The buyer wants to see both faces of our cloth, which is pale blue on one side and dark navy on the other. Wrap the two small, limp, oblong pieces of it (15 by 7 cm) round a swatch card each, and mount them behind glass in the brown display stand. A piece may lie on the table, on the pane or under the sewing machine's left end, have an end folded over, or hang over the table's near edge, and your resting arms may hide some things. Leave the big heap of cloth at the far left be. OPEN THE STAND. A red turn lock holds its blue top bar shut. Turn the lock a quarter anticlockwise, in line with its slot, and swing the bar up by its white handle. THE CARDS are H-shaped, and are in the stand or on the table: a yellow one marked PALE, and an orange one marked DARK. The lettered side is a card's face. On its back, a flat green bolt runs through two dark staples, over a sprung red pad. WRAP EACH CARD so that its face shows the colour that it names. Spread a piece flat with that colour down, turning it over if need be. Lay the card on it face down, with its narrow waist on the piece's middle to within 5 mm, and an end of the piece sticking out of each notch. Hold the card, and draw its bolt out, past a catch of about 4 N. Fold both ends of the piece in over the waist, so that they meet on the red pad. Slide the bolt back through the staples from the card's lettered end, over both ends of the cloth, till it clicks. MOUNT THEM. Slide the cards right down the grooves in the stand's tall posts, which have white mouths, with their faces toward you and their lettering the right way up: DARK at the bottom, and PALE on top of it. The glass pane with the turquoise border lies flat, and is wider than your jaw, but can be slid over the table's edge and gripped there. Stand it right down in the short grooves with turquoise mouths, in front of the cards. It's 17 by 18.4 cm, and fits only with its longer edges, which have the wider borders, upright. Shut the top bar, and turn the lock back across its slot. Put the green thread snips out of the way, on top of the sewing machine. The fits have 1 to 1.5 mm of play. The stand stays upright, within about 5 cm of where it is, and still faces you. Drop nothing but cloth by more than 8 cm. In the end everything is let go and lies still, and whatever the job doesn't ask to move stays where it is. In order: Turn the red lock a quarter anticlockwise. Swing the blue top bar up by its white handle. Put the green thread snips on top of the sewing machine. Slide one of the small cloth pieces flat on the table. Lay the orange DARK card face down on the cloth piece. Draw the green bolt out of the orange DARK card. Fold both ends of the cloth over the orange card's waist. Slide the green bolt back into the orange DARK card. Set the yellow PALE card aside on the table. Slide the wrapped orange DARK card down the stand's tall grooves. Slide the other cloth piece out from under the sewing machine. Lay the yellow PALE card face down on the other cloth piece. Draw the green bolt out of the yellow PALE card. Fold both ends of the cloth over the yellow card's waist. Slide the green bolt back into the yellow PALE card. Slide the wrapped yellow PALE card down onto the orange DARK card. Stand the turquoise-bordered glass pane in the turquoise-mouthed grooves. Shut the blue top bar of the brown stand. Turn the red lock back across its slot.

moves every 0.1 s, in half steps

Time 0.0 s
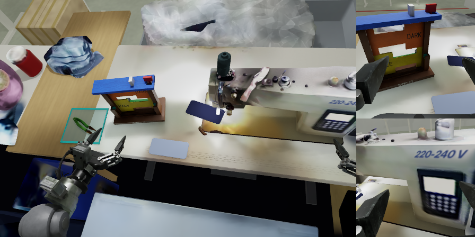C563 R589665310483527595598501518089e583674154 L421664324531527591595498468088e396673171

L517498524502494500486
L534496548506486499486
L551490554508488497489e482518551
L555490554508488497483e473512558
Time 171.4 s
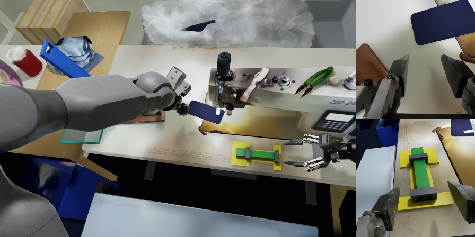C563 R555706312413547515517500599064e632611231 L470696358511592537578515440041e419563282

L541548535496482486500
L523532525499488492500
L519524522499490494500
L525524519497490492500
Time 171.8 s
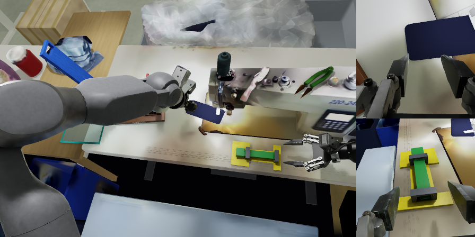C563 R555706312413547515517500599064e632611231 L477704363514592536585507449041e423571288

L523526519497490492500
L516520516499492494500
L514514512500494496500e493528511
L511512511500496496500e491526509
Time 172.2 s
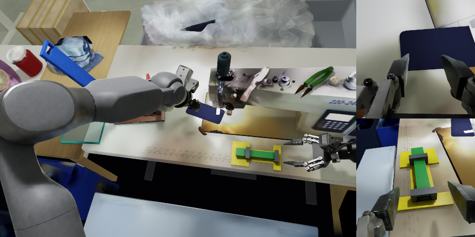C563 R555706312413547515517500599064e632611231 L480708366515592536588503453041e423576291

L511512509500496496500
L509510509500496496500
L511510509500496496500
L511510509500496496500
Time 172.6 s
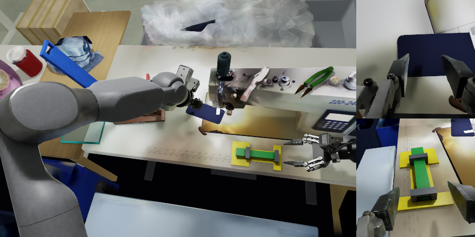C563 R555706312413547515517500599064e632611231 L482710367517592536590501456041e423579292

L508508503
L502502502
hold
hold
L500514502
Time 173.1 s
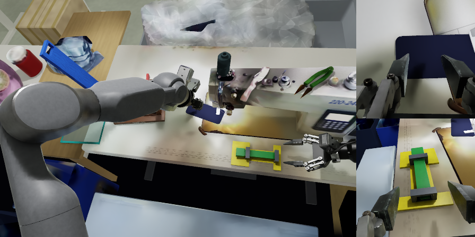C563 R555706312413547515517500599064e632611231 L482711368517592536590500456041e424580292

L500524504
L498530500
L498518500
L498514500
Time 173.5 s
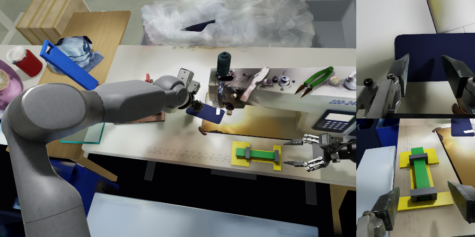C563 R555706312413547515517500599064e632611231 L482715368517592536590500456041e424583294

L500514502e489522505
L498518500498498502500e487526506
L498518500
L502514502
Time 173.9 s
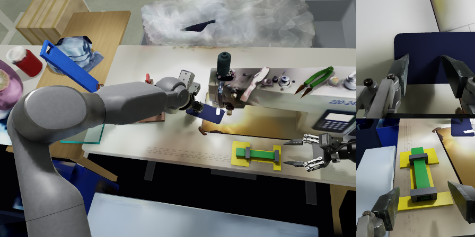C563 R555706312413547515517500599064e632611231 L482718368516592536590501457041e423586295

L498514502
L500508500
hold
L502504498
L502504498
L500504498
L500504496
L500502496
L500502498
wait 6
L483502496500508500500
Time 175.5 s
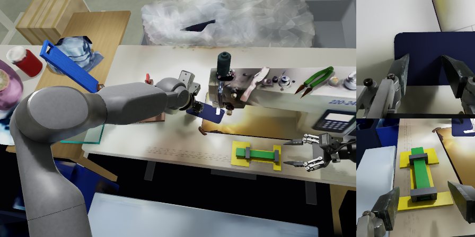C563 R555706312413547515517500599064e632611231 L482719369517592536590501456041e422587295

L467502494500518500500
L458502485500526500500
L459502477500534502500
L470502471500538502500
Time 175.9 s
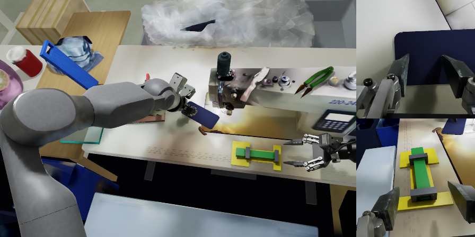C563 R555706312413547515517500599064e632611231 L476719366525591532578501437041e417586293

L476502471498536502500
L482502472498536500500
L482502472500538500500
L482502472500538502500
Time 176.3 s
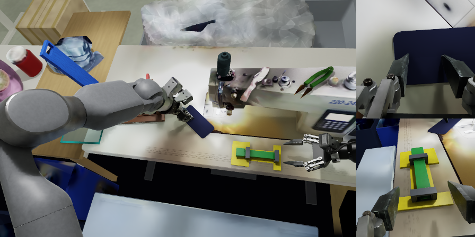C563 R555706312413547515517500599064e632611231 L475719361532591525560501420041e415584292

L482502472498536502500
L484502472498538502500
L487502473500538502500e492502497
L488502471500538502500e492504499
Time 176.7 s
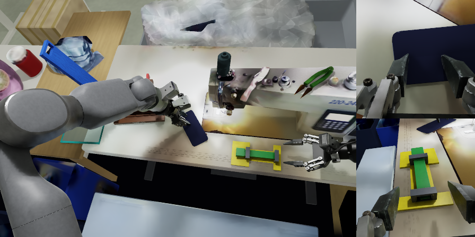C563 R555706312413547515517500599064e632611231 L473719355537592513532501405042e415583291

L490502471500538500500
L492502471500538500500
L491502473500538500500
L493502475500534500500
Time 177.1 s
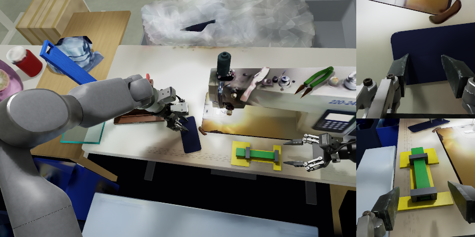C563 R555706312413547515517500599064e632611231 L472719349540592502504501400042e415584291

L494502481500528502500
L494502483500524502500
L497502490500514500500
L495502491500512500500
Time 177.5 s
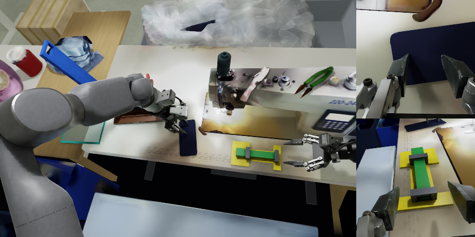C563 R555706312413547515517500599064e632611231 L472719346540592497490501401042e416584292

L496502486500516500500
L496502484500520502500
L496502484500520502500
L497502490500512500500e496506500
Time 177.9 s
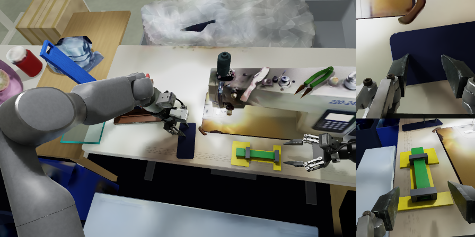C563 R555706312413547515517500599064e632611231 L472719343539592492477501403042e417584292

L496502497e492506499
hold
hold
hold
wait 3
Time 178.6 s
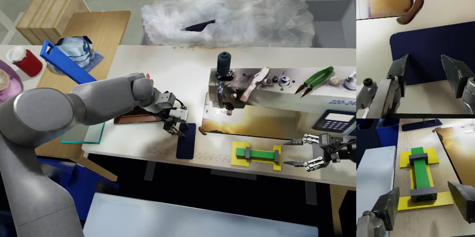C563 R555706312413547515517500599064e632611231 L472719343539592492477501403042e416584292

R488516501 L496476500
R478532505 L496448499
R476540501 L480432498501496496500
R480538500 L463434496501494490500
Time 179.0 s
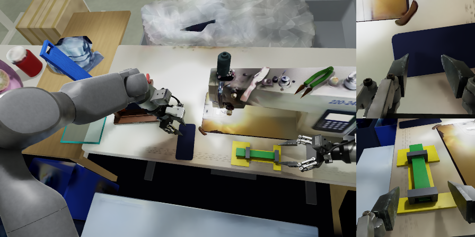C563 R552710313413547515517500598064e631612235 L470712342539592491477500403042e414580289

R488528499 L465456492499494492500
R492524499 L463462491501492492500
R496524499 L458458485501492488500
R494522499 L448458486501492488500e430492454
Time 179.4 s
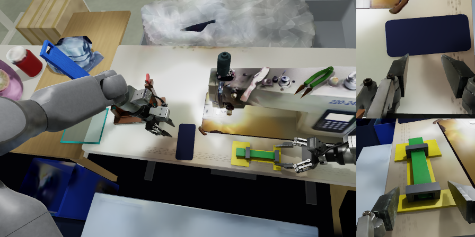C563 R550715313413547515517500599064e630614238 L459704338546588492483500401042e402576282

R496516499 L469470494501496492500e454496469
R498508498 L482472498501496492500
L481472496501496492500
L475474497501494494500
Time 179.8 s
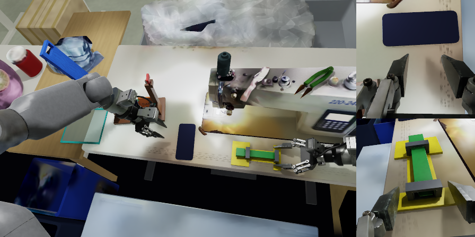C563 R549717313413547515517500599064e629615239 L453701336550586493487499401042e395576277

L482478498501496496500
L486480500
L488482501501498496500
L490484501
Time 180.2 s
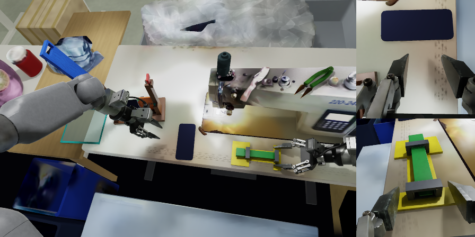C563 R549717313413547515517500599064e629615239 L450698334552585493488499401042e391575274

L490484501501498496500
L492482501
Re497494508 L492484503501498496500
Re497494508 L497488504
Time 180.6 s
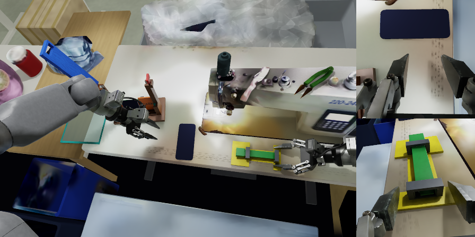C563 R549717313413547515517500599064e629615240 L448697333554584493489499401042e390575272

L499492506
R500498502 L501490508
L501490508
L501492506
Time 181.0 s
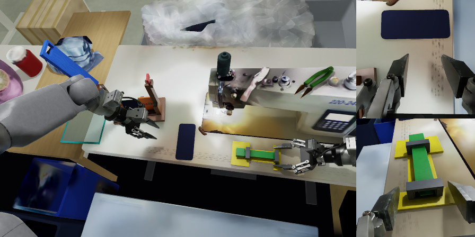C563 R549717313413547515517500599064e629614240 L448696334554584494489499401042e389575271

L500496504
L500498504
hold
hold
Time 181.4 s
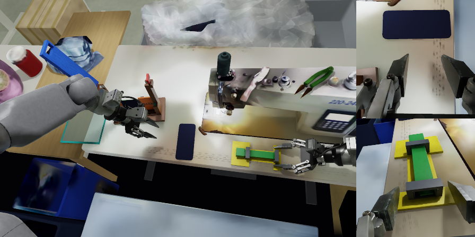C563 R549717313413547515517500599064e629614240 L448696334554584494490500401042e389575271

hold
R500500502500498500460
R500500502500498500460
R500500500500500498460
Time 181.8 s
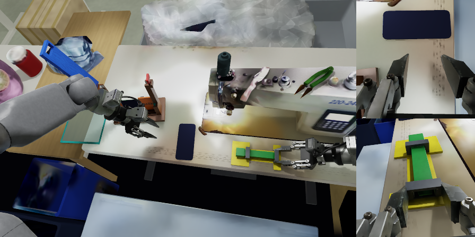C563 R549717313413547515517500599042e629614241 L448696334554584494490500401042e389575271

R500500498500500500460
R500500498500500500460
R500500498500500500460
hold
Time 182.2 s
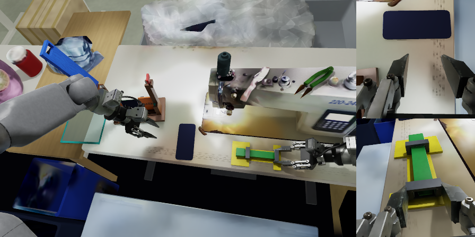C563 R549717313413547515517500599042e629614240 L448696334554584494490500401042e389575271

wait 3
R500472500 L500498502
R500446500 L499494504500498498500
R477442509 L497492504
R454454516 L495492505500498498500
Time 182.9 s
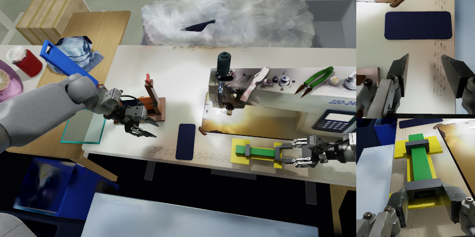C563 R547710314414548515518501598042e630611237 L448695335555583494491500400042e389575271

R432474518502496502490 L497492504500498498506
R426490519 L497492504500498498506
R426498519 L497492504502498498505
R425502515498496500490 L497492504
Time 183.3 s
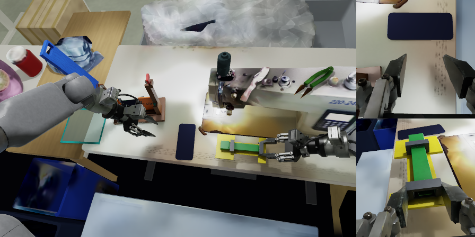C563 R534708318413548514516500599042e627611243 L447694336556582496492500400047e388575270

R424500517 L496494502500498498500
R424500517 L498494500
R424500517500496502490 L500502502
R423502516 L506508499
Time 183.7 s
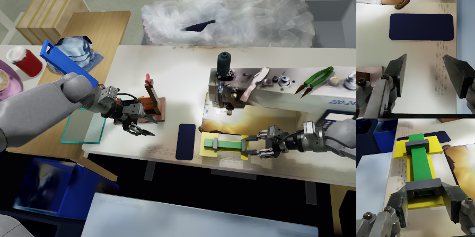C563 R520708322413548513515501599042e622612253 L447693337557582496493500400047e388576270

R428502519500496500490 L508514499
R428500519 L510514497
R426500521 L511516495
R428500519502496502490 L511514495
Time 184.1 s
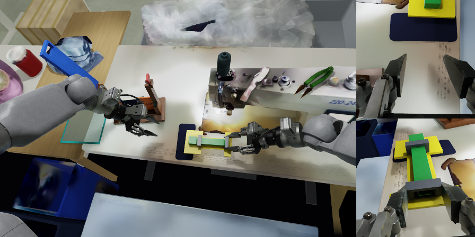C563 R506709325413548511513500599042e616613261 L449696337557582496493500400047e388576272

R428502519 L511516493
R428502521 L511516495
R432500518 L509514495
R455500512e466496532 L507510495
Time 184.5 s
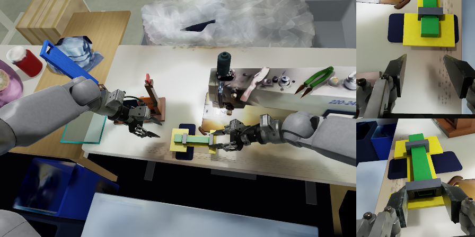C563 R493709329412547511512500599042e609615269 L450698337557582496493500400047e389577273

R465500510500498500490e469494528 L505508495
R469504510 L505508495
R467500512 L505508495
R471498512 L505508495
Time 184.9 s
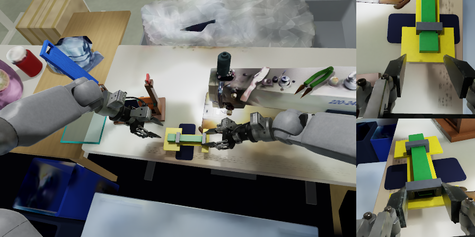C563 R487709330413548510511500599042e604614273 L451699337557582496493500400047e390578274

R477500509 L505506495
R481500506 L503506496
R483500506e480494515 L503504496
R483498506e480492515 L503506494
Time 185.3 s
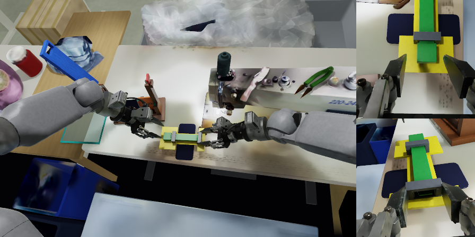C563 R483709331412547510511500599042e601614275 L452700337557582496493500400047e390578274

R485500506 L503504496
R487500508500498500490 L503504496
R493500505 L503504496
R496500502 L501504496
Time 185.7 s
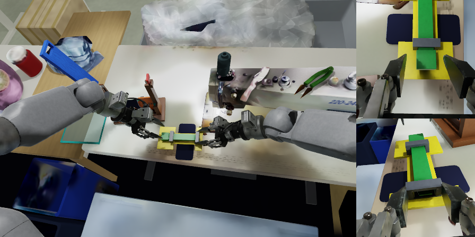C563 R481710332413548509510500599042e599614277 L452700336557582496493500400047e390578274

L501502496
L501502496
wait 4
L504516498
L508528497498498500500
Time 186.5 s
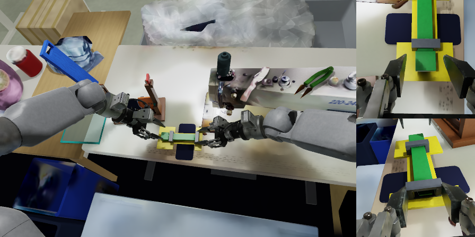C563 R481709332412548509510500599042e599614277 L452702336557582496493500400047e390579275

L510530497
L504516501
L502512504
L503512506
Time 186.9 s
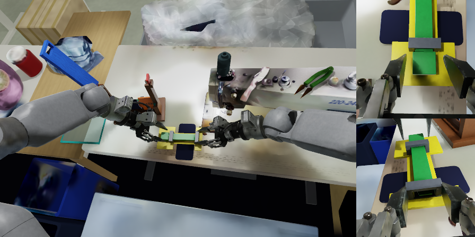C563 R481709332412548509510500599042e599614277 L454707335557582495493499400047e391581277

L504514501
L502514504
L502514504
L502514504
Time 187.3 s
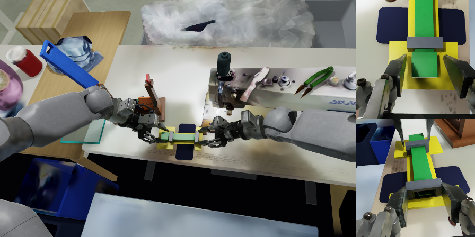C563 R481709332412548509510500599042e599614277 L455710335557582495493499400047e392583278

L502508504500498500500
hold
L500498504
hold
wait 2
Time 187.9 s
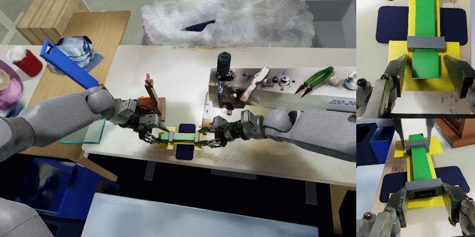C563 R481709332412548509510500599042e599614277 L455710335557582495494499400047e392583279

L500498502500500500460
L498500502500500500460
L498500502500500500462
L500500500500500500471
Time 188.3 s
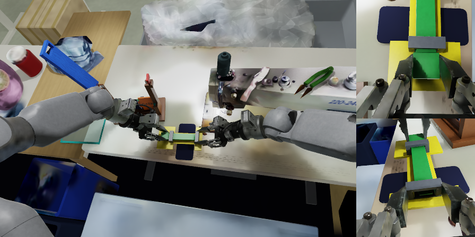C563 R481709332412547509510500599042e599614277 L455710335557582496494499400030e392583279

L500500500500500500471
L500500500500500500471
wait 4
L490500499
L482500500
L474502501
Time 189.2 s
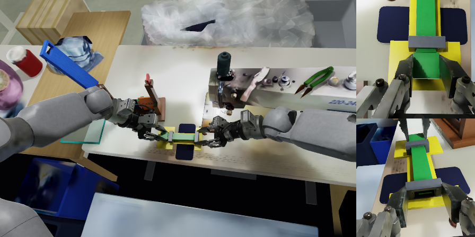C563 R481709332412547509510500599042e599614277 L455710335558582495494499400030e392583278

L468502504
L460502505
L452502506
L444504507
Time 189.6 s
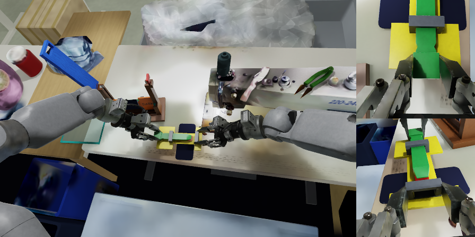C563 R481709332412547509510500599042e599614277 L447710336558582495494499400030e390584277

L440504505
L444504505
L450504506
L460502505
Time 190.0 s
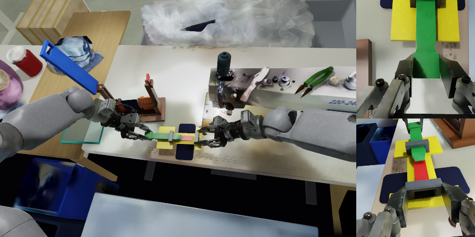C563 R481709332412547509510500599042e599614277 L438710337558582495494499400030e387586275

L474502503
L478502503e487512494
L478504501e487512494
L478502503
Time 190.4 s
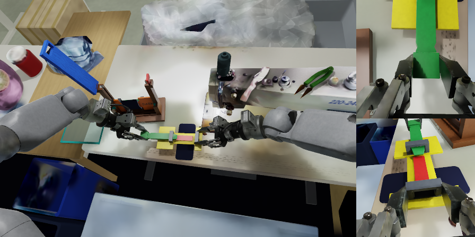C563 R481709332412547509510500599042e599614277 L435710337557582495494499400030e385587274

L480502502
L478502503
L478502503
L482502500
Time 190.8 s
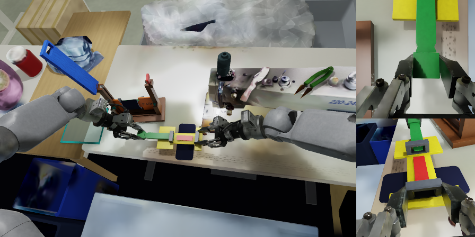C563 R481709332412548509510500599042e599614277 L431710338557582496494499400030e384588274

L490502499
L494502499
L498502498
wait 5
R500504500 L500506498
